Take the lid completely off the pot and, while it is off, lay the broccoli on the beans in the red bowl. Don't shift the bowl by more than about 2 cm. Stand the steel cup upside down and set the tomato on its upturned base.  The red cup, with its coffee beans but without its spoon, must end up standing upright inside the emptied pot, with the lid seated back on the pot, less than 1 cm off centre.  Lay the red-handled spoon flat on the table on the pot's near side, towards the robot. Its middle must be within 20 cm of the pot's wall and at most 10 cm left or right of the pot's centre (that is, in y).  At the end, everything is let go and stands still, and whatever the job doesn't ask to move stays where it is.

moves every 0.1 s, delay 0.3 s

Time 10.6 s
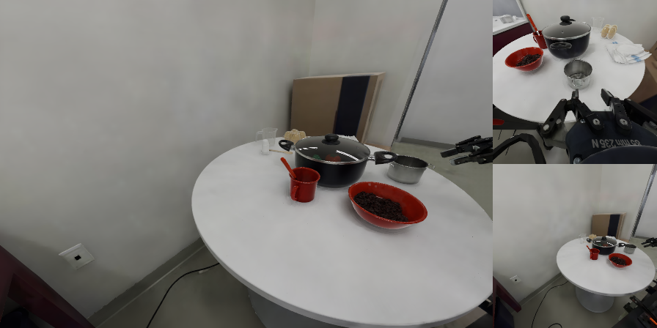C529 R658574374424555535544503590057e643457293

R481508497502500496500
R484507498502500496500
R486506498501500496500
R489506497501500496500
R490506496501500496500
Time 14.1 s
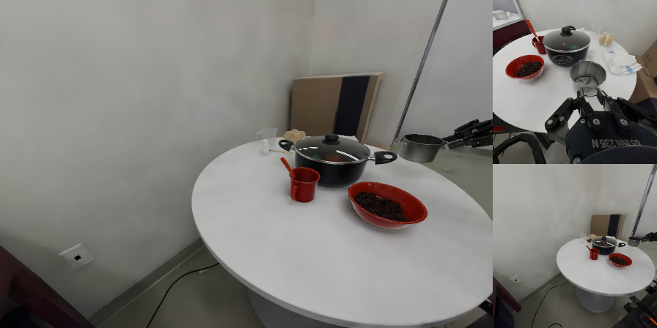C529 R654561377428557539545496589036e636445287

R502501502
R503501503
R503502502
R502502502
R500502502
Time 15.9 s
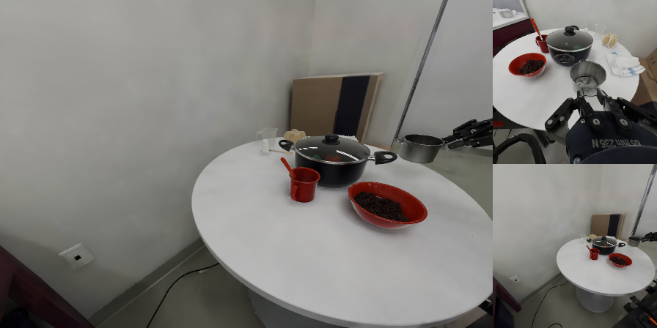C529 R654561377427558536538491592036e637446288

R497491504519486482490
R496492502519486481490
R495493500520486481490
R495493499520486482490
R494493498519486482490
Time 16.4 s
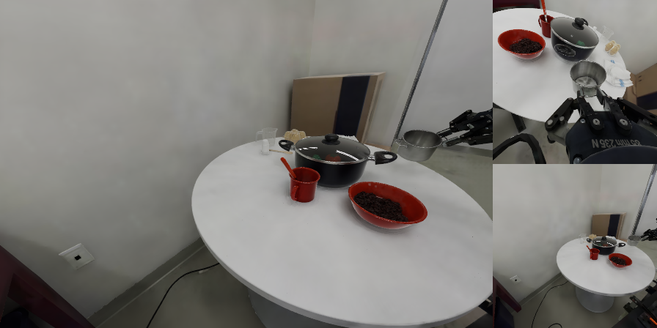C529 R655559382432563538518464592036e635444287

R494493498519487482490
R494494499520487482490
R493494499520487482490
R493494500520487483490
R493494500520487483490
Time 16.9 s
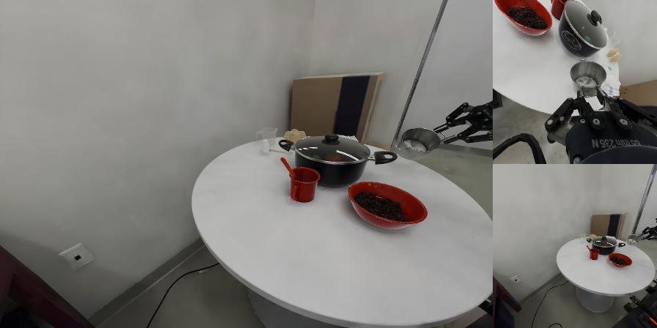C529 R655558384438567541493443582036e632441285

R493494500521487483490
R492495499521487482490
R492496499521488482490
R491496498520488482490
R491496498520488482490
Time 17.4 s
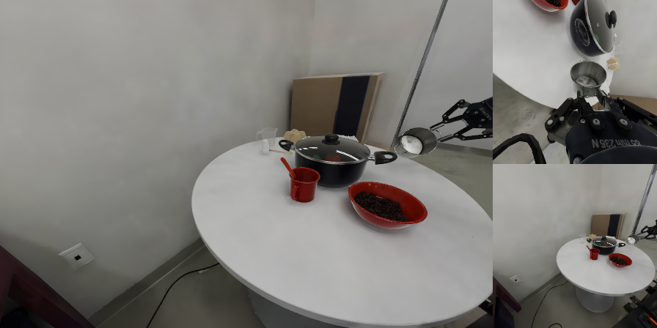C529 R653557387443568546468429563036e631439284

R492497497520487482490
R492497497520487482490
R493498497519487482490
R493498497519488482490
R493499497520488482490
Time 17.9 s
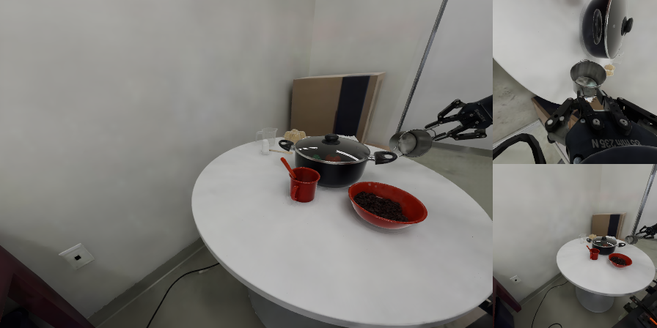C529 R651556389447566553445425538036e629437282

R493499497520488481490
R494500496520488481490
R494500496519488481490
R495501496519487481490
R495501496519487481490
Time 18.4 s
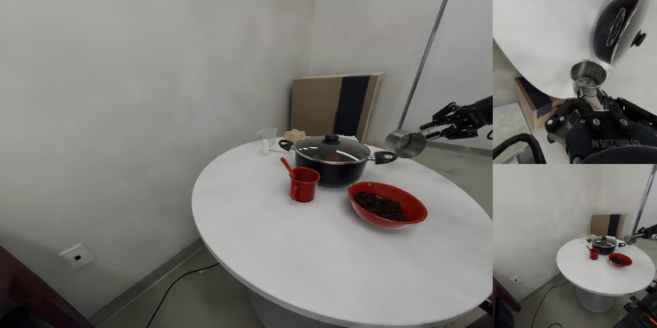C529 R649557391449562560428432510036e629437282

R496503497519488481490
R496504497519488481490
R496506497519488481490
R496508498519487482490
R496510499519487482490
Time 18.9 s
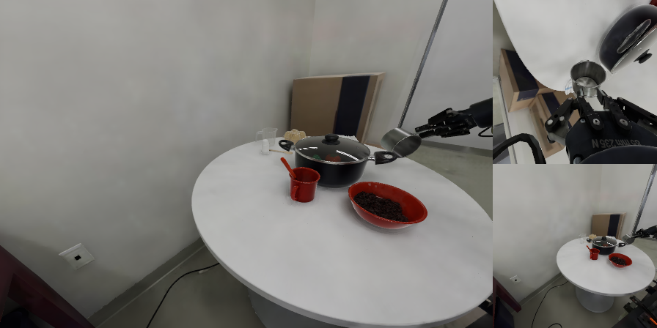C529 R646557393450557565416448482036e629437283

R496510499520487482490
R496511500520487482490
R496510500520487482490
R497510500519487483490
R499510500519488483490
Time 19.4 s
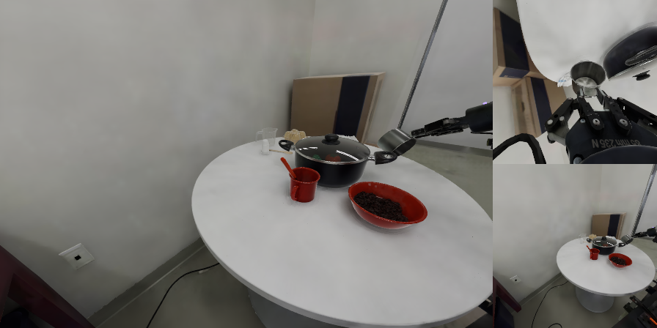C529 R644559394450552569414472458036e630439284

R501513500514492487490
R503515499509496492490
R504517498505498495490
R505518497504499496490
R506518496503500496490
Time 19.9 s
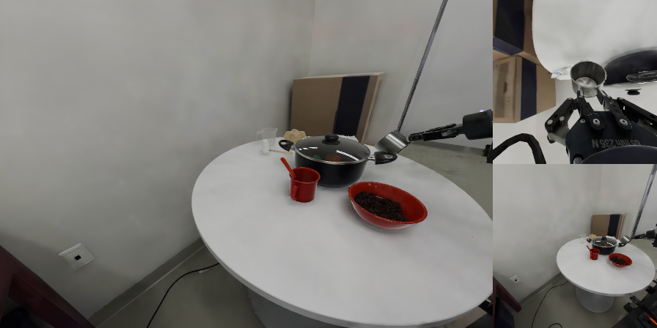C529 R643562394448547571418494443036e631441286

R507518494502501496490
R509517492500501495490
R511516490499501495490
R512520486497501493490
R514524482496500492490
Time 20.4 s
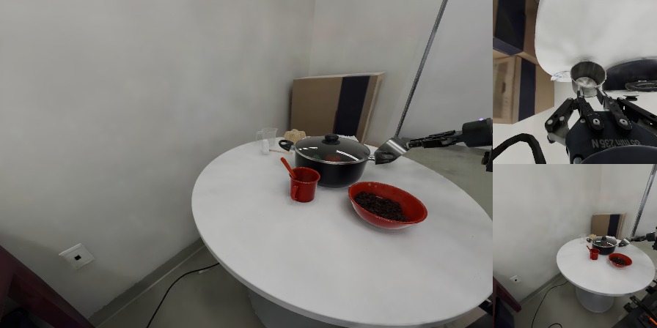C529 R644566393447546571418495442036e633443287

R515530478494500491490
R517535475493500490490
R517540472491500490490
R517544471490500489490
R516548471490500489490
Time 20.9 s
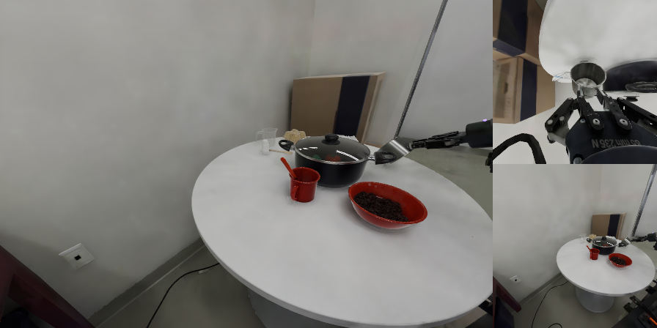C529 R646567391448547571418496443036e633444287

R513549472490499489490
R511549474490499489490
R509546476490498489490
R507539481492498490490
R506534484493498491490
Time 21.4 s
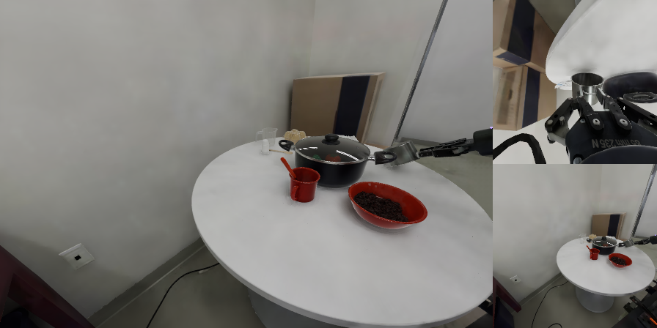C529 R651575386451555568417496444036e634445288

R506530487495498492490
R506527488496498492490
R506526488496498492490
R506527488496498492490
R506527488496498492490
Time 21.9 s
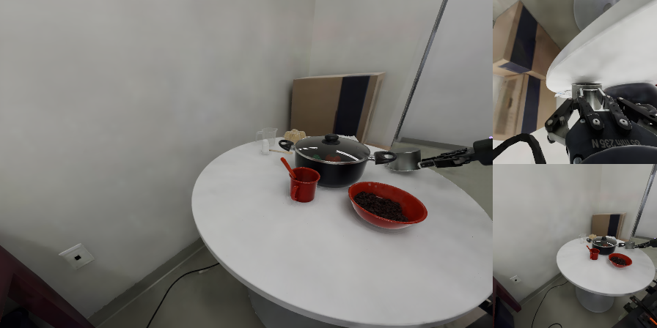C529 R651582383453559565417495444035e635448290

R506527489496498492490
R506524489496499493490e490509511
R506521490496499493490e490507510
R505518491497499493490
R505518491497499494490
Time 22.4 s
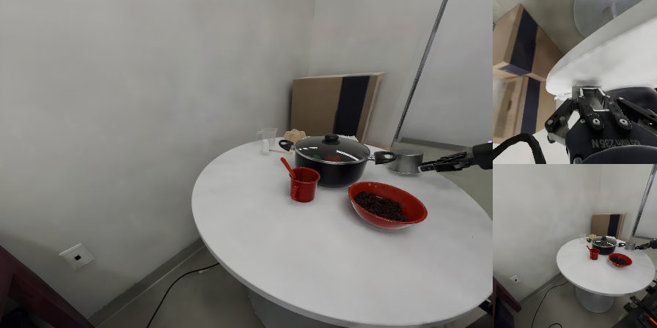C529 R652585382453560564417495444035e635449291

R505518491497500494520
R505518491497500494520
R504517491497500494520
R503513494499500495513
R503504498500500497500
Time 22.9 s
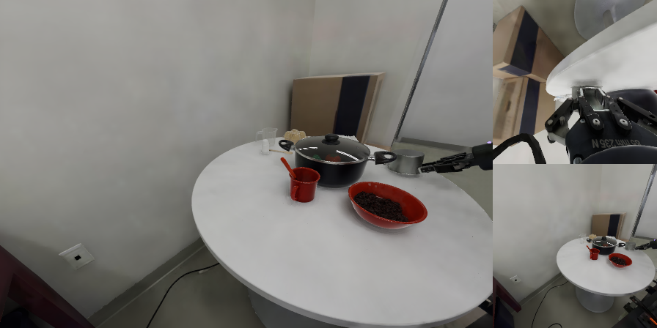C529 R652587381454562563418496443042e634450292

R502498501
R502494502
R502494502
R500495501
R499496500
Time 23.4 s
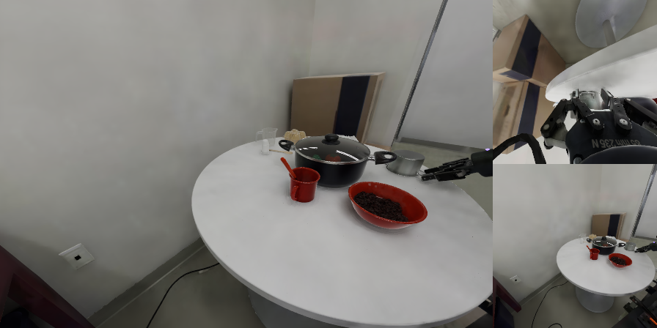C529 R653591379456565562418498443056e633452294

R499496499
R499496499
R499497499
R498497498
R498498498
R498499497
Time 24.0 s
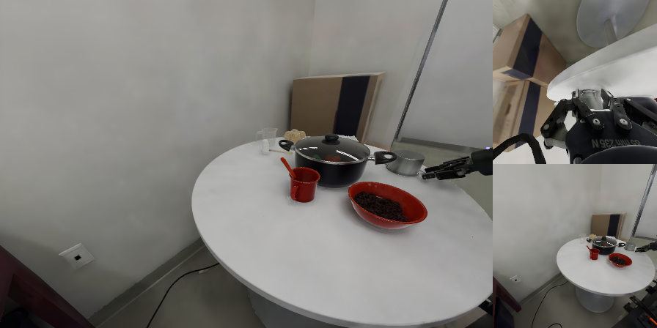C529 R654590380456565562418499443056e632452294

R498500497
R498500498
hold
hold
hold
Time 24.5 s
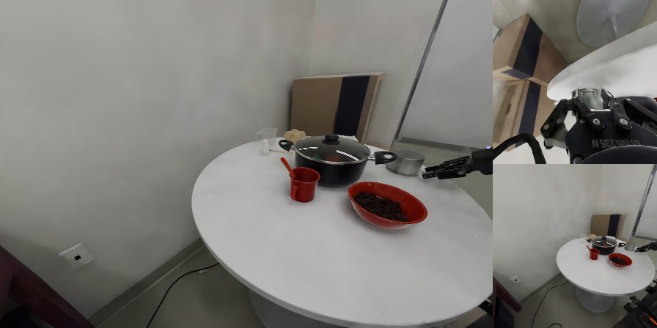C529 R653590380456565562418499443056e632451293

hold
R503491495
R507483490
R512467483500498500500
R516454477500497499500
R511438480499491499500
R503426485498486498500
R483431489498482498500
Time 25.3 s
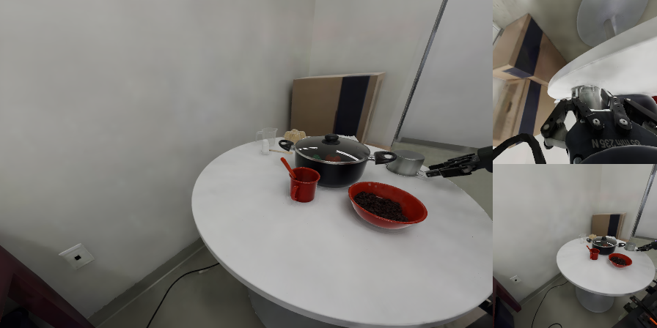C529 R656584377457566562418500442056e632446290

R466440490498480497500
R453461489497481497500
R447478488496482497500
R451488488496484498500
R454494488496486498500
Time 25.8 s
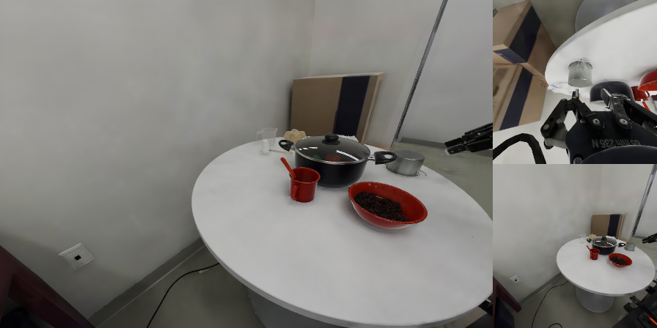C529 R651561374448568552432505427056e628434279

R456495489496487497500
R455495490496487497500
R466495493497490497500
R466495494497490497500
R464495493497490496500
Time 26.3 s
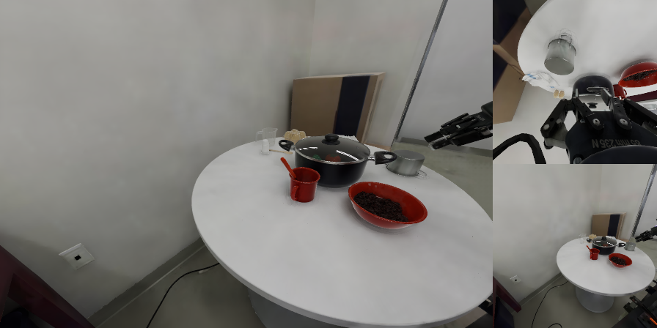C529 R632557371441571540448505415056e622429275

R460495492497489496500
R468496494497491496500
R466495494497491496500
R465495494497490496500
R460495494497489496500
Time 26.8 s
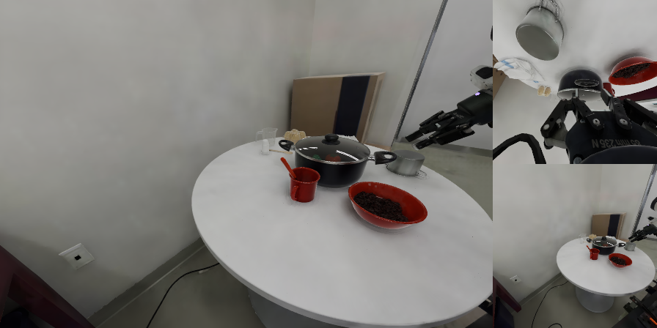C529 R617555370438573530461505408056e618427272

R469496496497491496500
R467496496497491496500
R465496495497490495500
R460495494497489495500
R469496496498492496500
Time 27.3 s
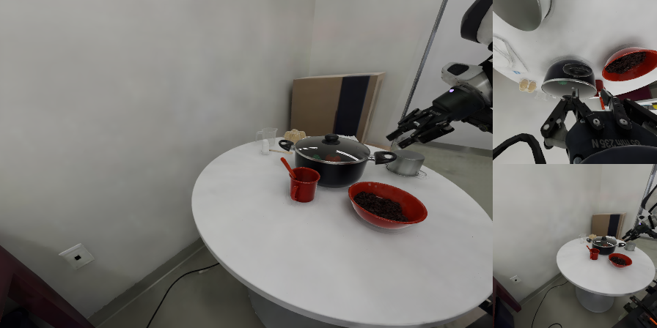C529 R603553368437575521474505404056e614425270

R468496496498491496500
R467496496498491496500
R462496495497489495500
R469496497497491496500
R467496499498491495500
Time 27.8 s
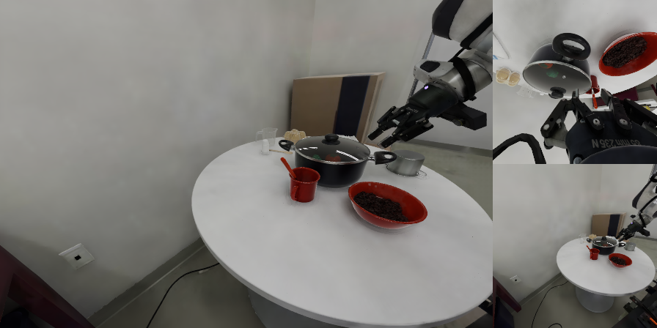C529 R588551366438577512488505401056e610424269

R465495501498491495500
R460495502498489495500
R468496503498492496500
R467496504498491496500
R466497503498490496500
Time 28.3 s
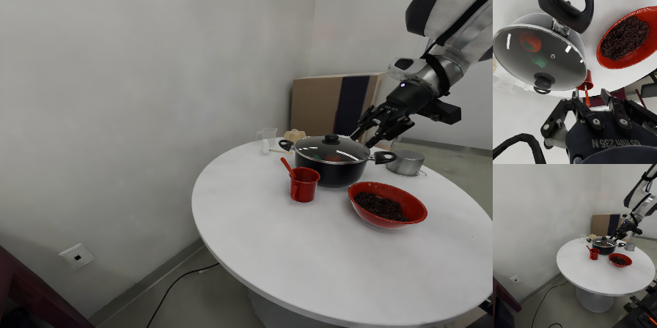C529 R573549363440580502502504400056e607424268

R461497503497489495500
R467498504497491496500
R464499504496491496504
R465501504496490496500
R465502504496490496500
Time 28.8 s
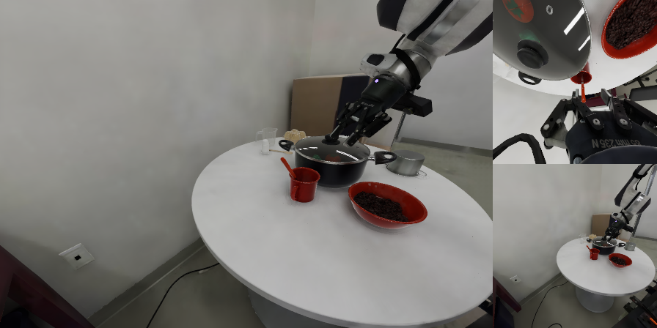C529 R559546361443582495516504401056e603424268

R467503505496491496500
R477505506496494497500
R482505507496495498500
R485505507496495498500
R486505507496495497500
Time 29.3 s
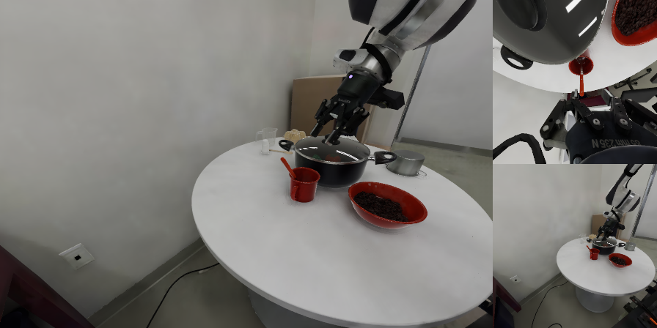C529 R546544359447584488527503404059e599425268

R486505507496496497500
R487505506496497497500
R488505506496497498500
R490506506496497498500
R490506507497497498500
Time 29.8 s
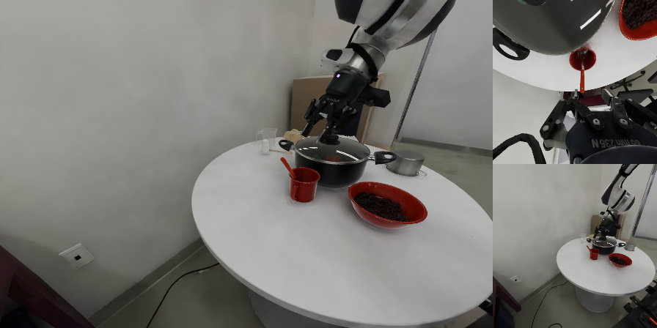C529 R541544359449585485532502405059e598426270

R492506507497498497500
R494506507497498497500
R496506506496499498500
R498506507496500498500
R500507507496500498500
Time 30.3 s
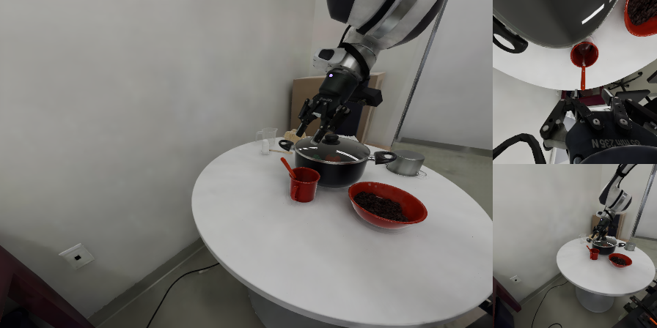C529 R538543359450585483535502407059e597426271

R500507507497500498500
R500507507497500498500
R500506507497500498500
R500504506
R501502504
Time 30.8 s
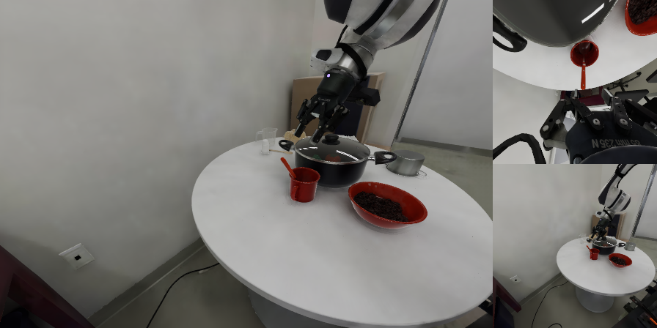C529 R537544359451585482536500407059e596427272

R501500502
hold
R501498498
R500498498
R500498497
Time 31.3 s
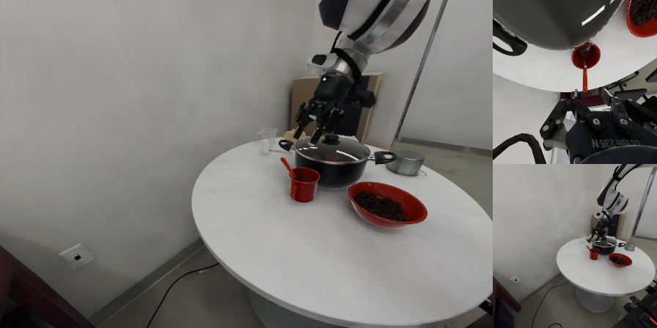C529 R537545361452585480536498407059e595429274

R500498498
R500498498
R501498498
R501498498
R501498498
R501498498
R501499498
R501500497
R501501497
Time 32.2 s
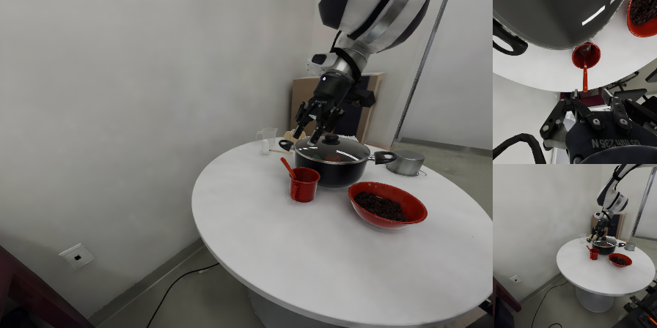C529 R537545361452585480536498407059e595429274

R501501497
hold
hold
hold
hold
